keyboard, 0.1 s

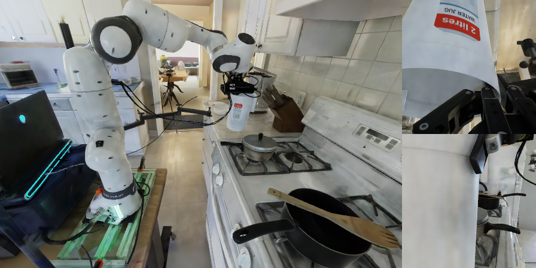R 167 255 903, -1 82 58, -100 -2 1, 7. Camera 496, 1 48 88, 100 -1 0

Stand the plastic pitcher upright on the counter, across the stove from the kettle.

> d1 f7 w3 x7
